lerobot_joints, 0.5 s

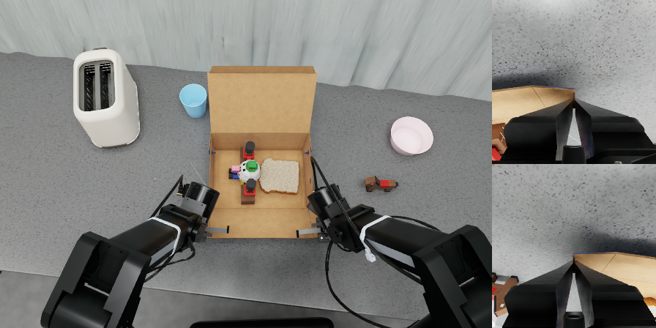R joints 25 100 40 -18 13 20, 272 -168 60, 24 -12 -96, -5 99 -14, 2. L joints -23 100 41 -18 -12 -16, 279 173 63, 25 10 -96, 8 99 13, 2. Camera 60 52 956, 40 -2 -92, -2 -100 1
{"right_j1.pos": 24.7, "right_j2.pos": 100.0, "right_j3.pos": 40.2, "right_j4.pos": -18.0, "right_j5.pos": 13.2, "right_j6.pos": 19.7, "right_grip.pos": 3, "left_j1.pos": -23.1, "left_j2.pos": 99.5, "left_j3.pos": 40.6, "left_j4.pos": -17.8, "left_j5.pos": -11.7, "left_j6.pos": -16.1, "left_grip.pos": 3}

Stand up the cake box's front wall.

{"right_j1.pos": 24.8, "right_j2.pos": 99.7, "right_j3.pos": 39.7, "right_j4.pos": -17.4, "right_j5.pos": 13.4, "right_j6.pos": 19.6, "right_grip.pos": 17, "left_j1.pos": -23.1, "left_j2.pos": 99.3, "left_j3.pos": 40.2, "left_j4.pos": -17.8, "left_j5.pos": -11.7, "left_j6.pos": -16.3, "left_grip.pos": 16}
